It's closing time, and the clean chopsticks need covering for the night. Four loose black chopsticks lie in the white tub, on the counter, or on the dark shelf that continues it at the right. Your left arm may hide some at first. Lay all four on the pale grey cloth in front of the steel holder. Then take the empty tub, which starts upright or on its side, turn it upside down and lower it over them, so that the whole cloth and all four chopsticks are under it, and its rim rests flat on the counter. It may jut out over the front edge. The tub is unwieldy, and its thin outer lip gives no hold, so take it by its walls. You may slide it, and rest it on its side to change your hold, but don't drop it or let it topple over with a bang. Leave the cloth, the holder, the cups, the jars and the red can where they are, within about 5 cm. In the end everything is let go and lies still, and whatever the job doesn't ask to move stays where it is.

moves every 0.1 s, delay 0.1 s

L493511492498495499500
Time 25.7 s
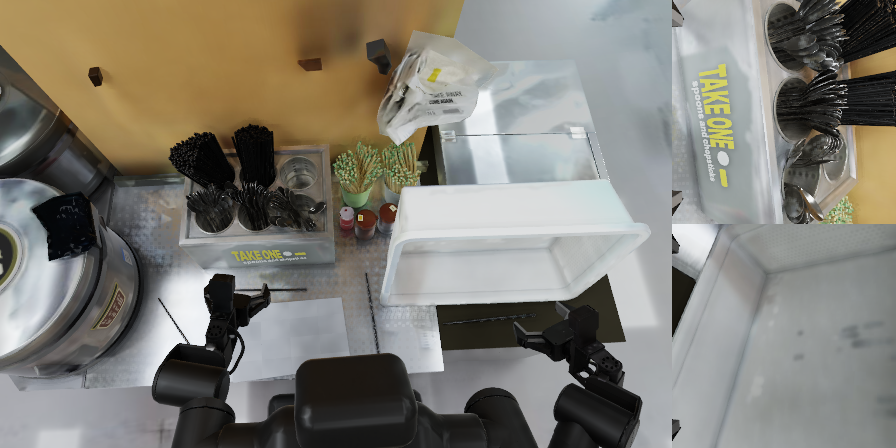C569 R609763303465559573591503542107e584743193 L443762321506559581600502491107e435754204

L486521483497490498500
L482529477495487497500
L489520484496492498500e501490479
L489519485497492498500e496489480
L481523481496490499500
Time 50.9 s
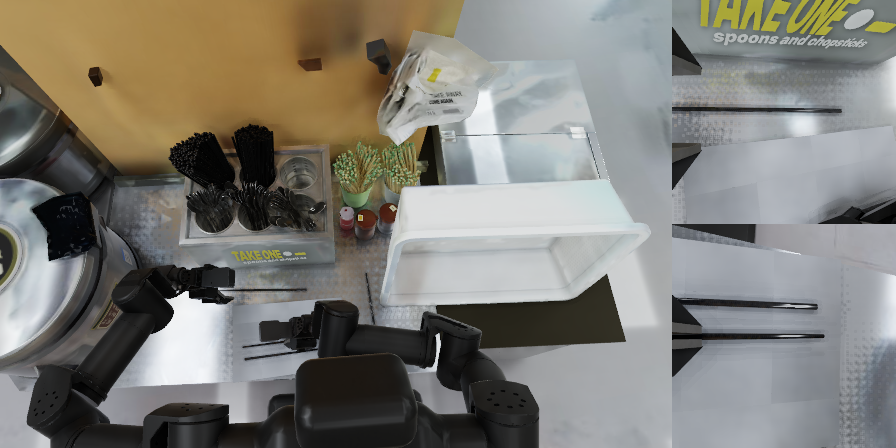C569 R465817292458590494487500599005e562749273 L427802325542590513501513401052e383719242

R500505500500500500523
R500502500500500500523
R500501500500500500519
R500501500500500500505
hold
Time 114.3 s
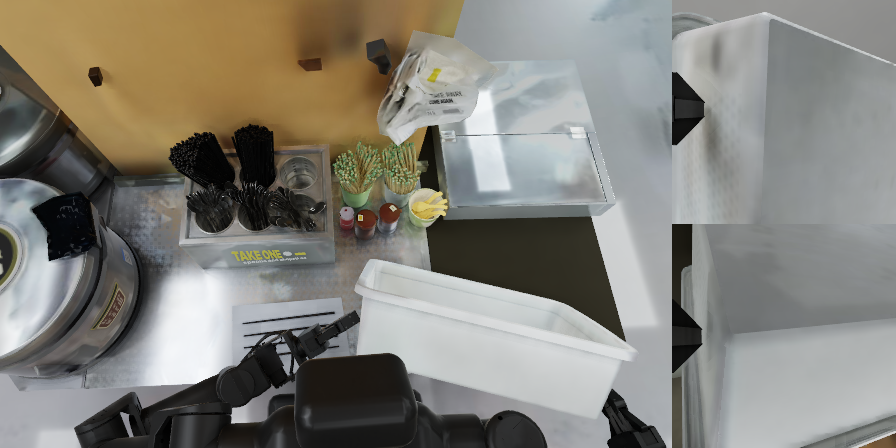C569 R636749261476524594516406529000e613676180 L510749297586476545509594534000e394736230

R492498518504498500500 L508492509
R492499518504497500500 L508494509499502500500
R491499518504497500500 L508495509498502500500
R492500517503497500500 L508496508498502500500
R492500517503497500500 L508496508498502500500
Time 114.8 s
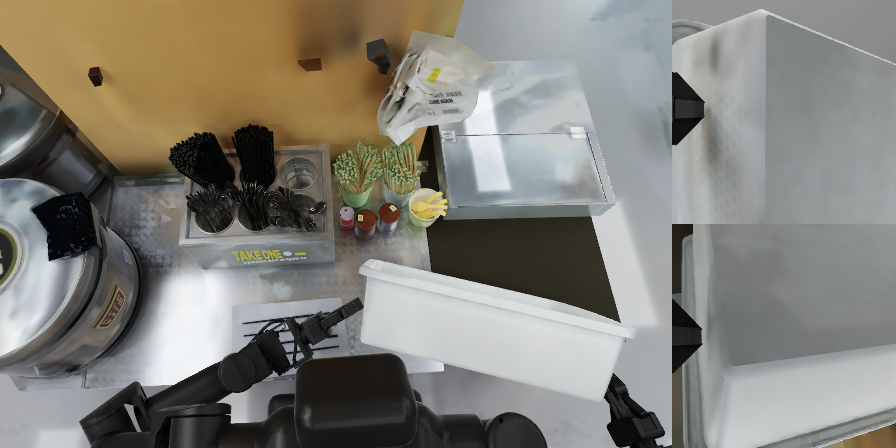C569 R638748267478519596513403522000e613679180 L512748303586478545508595532000e395737233

R493501518503497500500 L509497508498502500500
R493501517503497500500 L509497508498502500500
R493502516503497500500 L509497507498502500500
R493503516502498500500 L509498506498502499500
R493503515502498500500 L509498506498502499500
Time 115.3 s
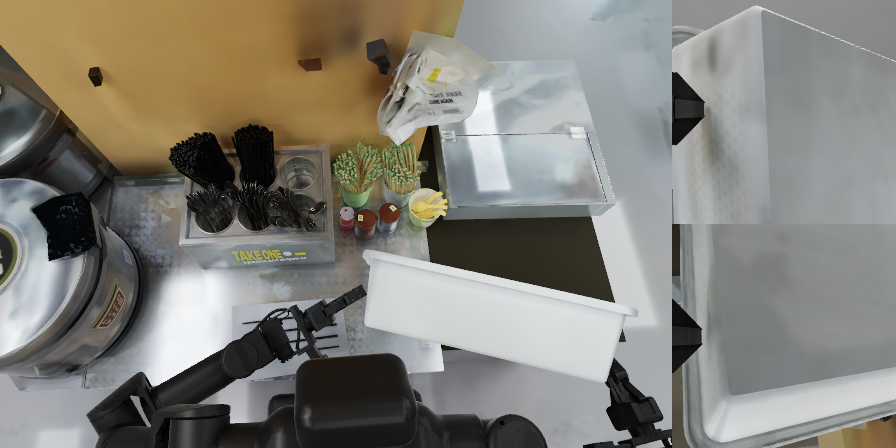C569 R640748275479514597510402517000e616683182 L514748311586480546507596528000e398739238

R493502514502497500500 L508499506498502500500
R492502511501497501500 L507499503
R492503510501497501500 L507499502498502500500
R492503510 L508499502
R493503510501497501500 L508499501498502500500
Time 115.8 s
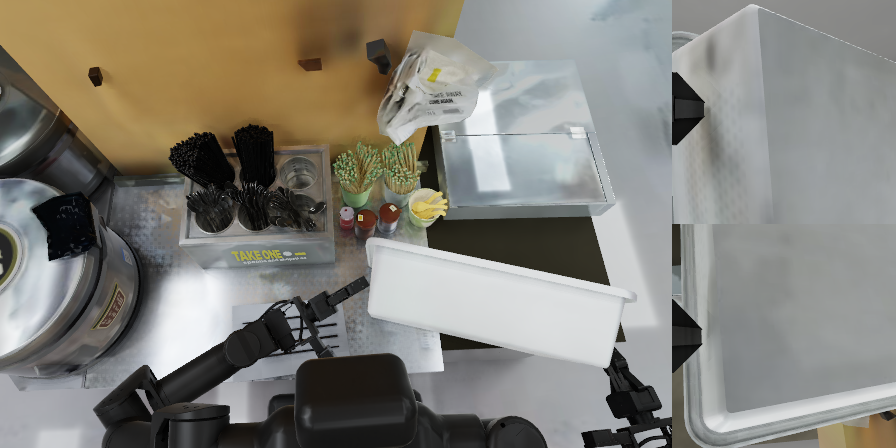C569 R641748280479512597508401514000e617685184 L516748316587482547506596526000e400741241

R493503509501498501500 L508499500
R493503508 L507499499
R492503507501497501500 L507499500498502500500
R492503508501497500500 L507499500
R492503508 L506499499
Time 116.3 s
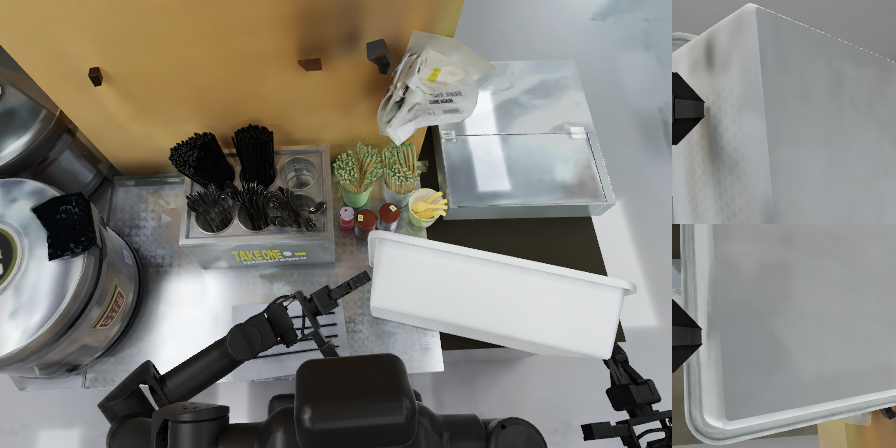C569 R642748283480510597507401512000e618687185 L517748318587484547505597524000e401742243

R491502506 L506499497
R492502504 L504499497
R493502502 L502499497499501499500
R495502501 L501499497
R496502501500499501500 L500498498
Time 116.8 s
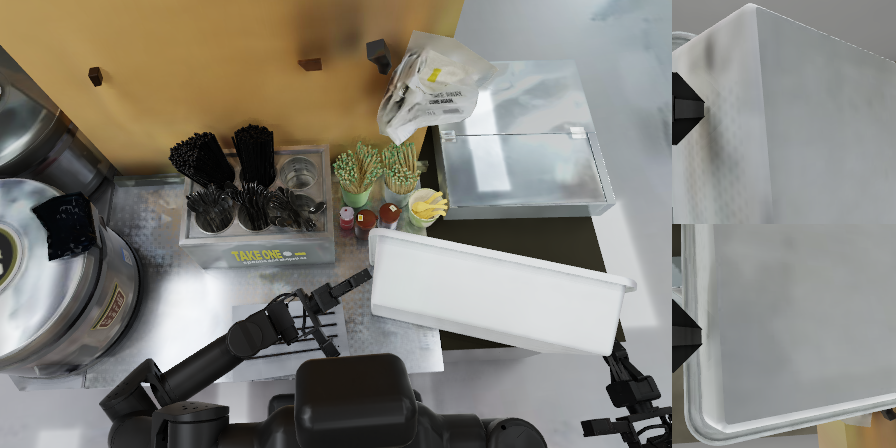C569 R643748285479510597507401511000e619688186 L517748319587484547505597523000e401742244

R498502501 L499499499
R498501500 L499499499500500500500
R499501500 L498499500
R501501500 L497499501
R502501500500500499500 L496500503
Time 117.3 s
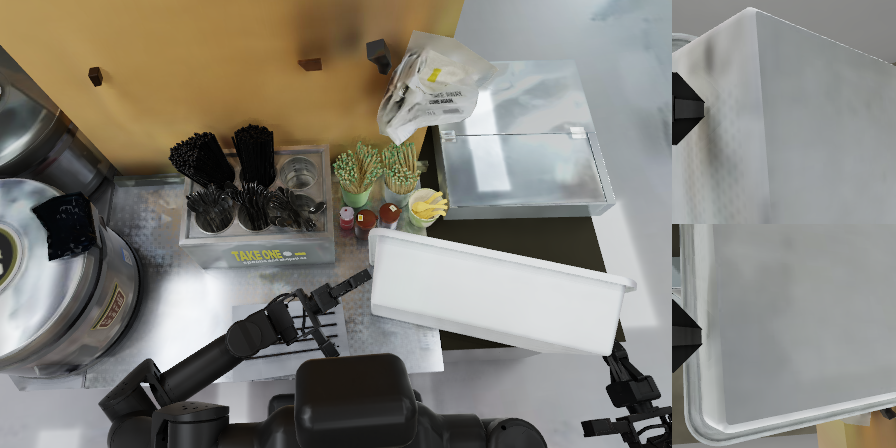C569 R643748285479510597507401511000e619688187 L517748319587484547505597523000e401742243

R504501499 L495500503500499500500
R504500499 L494500504
R503500500 L496500503
L498500501
hold
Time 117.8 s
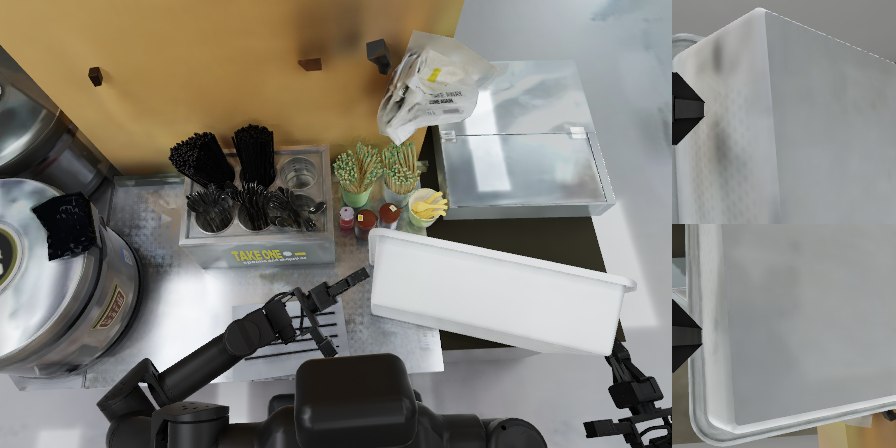C569 R644749284479510597506401512000e620688187 L516748320587484547505597523000e401741243

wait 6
R500505498503499493500 L499505499506497504500
R500510497506497485500 L498509496512495508500
R499511496508498482500 L499512492513496509500
R498510497508498482500 L500513492513496508500
R498510496508498483500 L500514493513496509500
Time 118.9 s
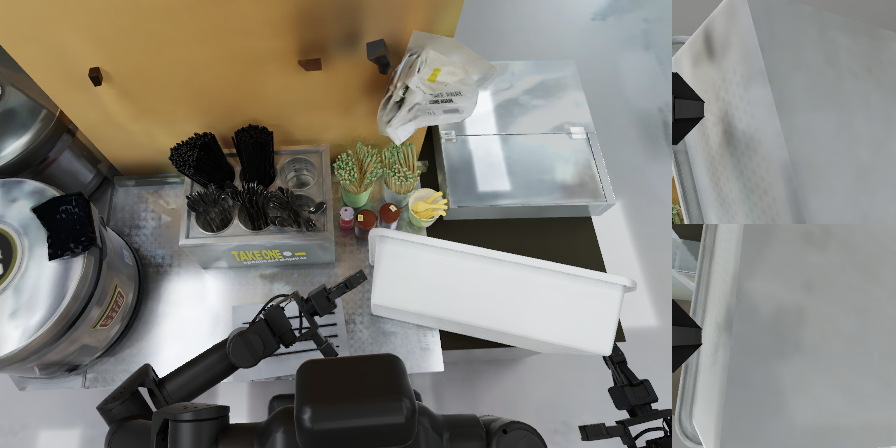C569 R644753283477507597481402503000e617694185 L514751319585484551492590542000e401742241

R498510497508497483500 L501515492512496509500
R498510497508497483500 L500514493512496509500
R498510497509498483500 L501514492512496509500
R498511496509499483500 L501514492512495510500
R498512495508499483500 L501514492512495510500
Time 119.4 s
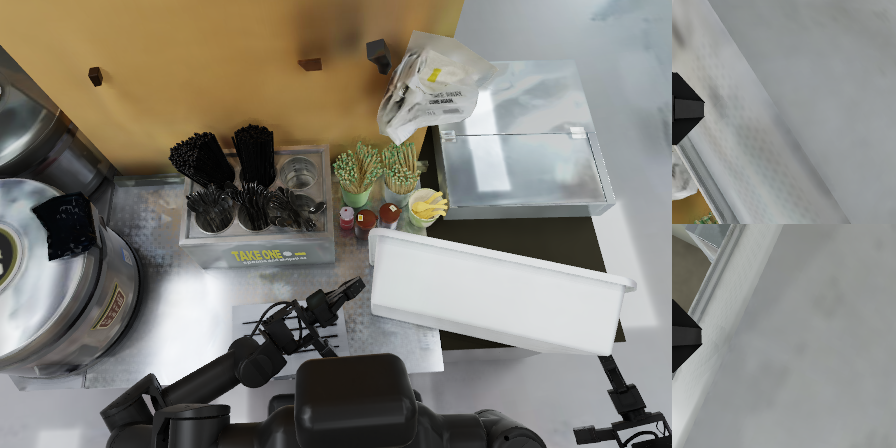C569 R643759281473502596450414488000e613702183 L513757316583486554473575561000e402743237

R498511496508499483500 L501514492512496509500
R498511496509499483500 L501515492512496509500
R498512495509499483500 L501515492512496510500
R498512495509499483500 L501515492512496511500
R498512496509499483500 L501514492512496510500
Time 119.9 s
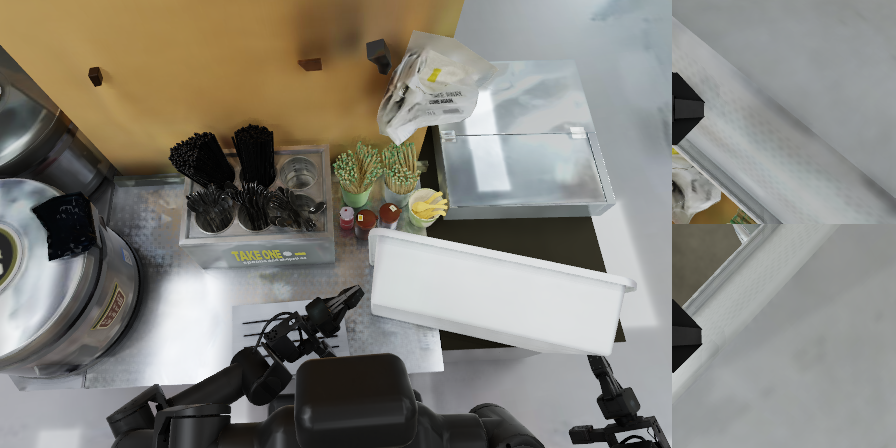C569 R642764279470498595427435476000e608710182 L513763313581486557458554573000e403745234

R498512496509499483500 L501514491512496510500
R498512496509500483500 L502515491511496511500
R498512496509500484500 L502514492511496511500
R497512495510500484500 L502513492512497510500
R497512496510500483500 L501514491512497510500
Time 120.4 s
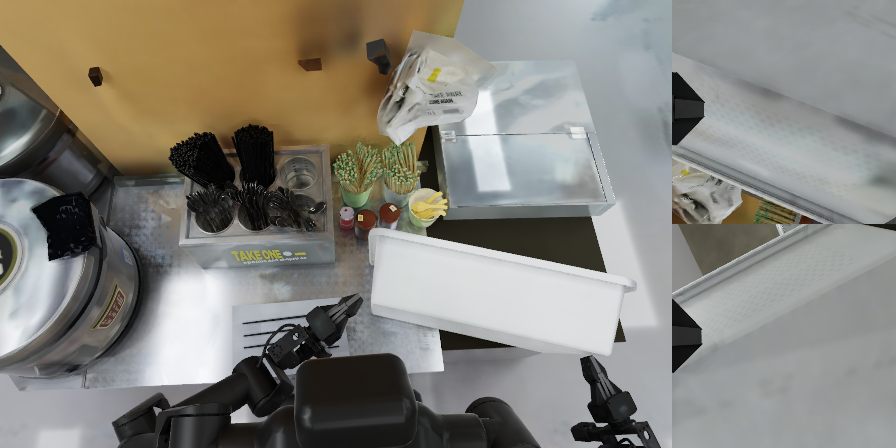C569 R640770276466494594411470466000e603723186 L513769310579487560443524579000e406747231

R497513496510501483500 L501515491511496511500
R498512496510501483500 L502514491511496511500
R497513496510501484500 L502513492511496511500
R498513496510501484500 L501513493511496511500
R496509502506501490521e501510514 L506510498507498507521
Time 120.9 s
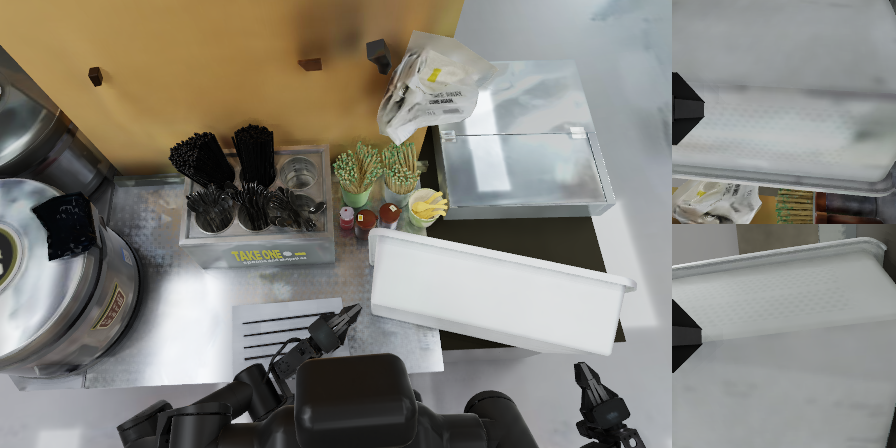C569 R639775273463490592407502463000e599734192 L513775306577489563436497577000e407748229

R494505508502502497521e505499504 L510507502502499503521
R489505510499499499539 L513503505501500502539
R488505510499499499526 L514503506500500502526e505504514
R494501507500500499516 L510502504500500501516e502501514
R494500507500500499526 L510501503501501500526
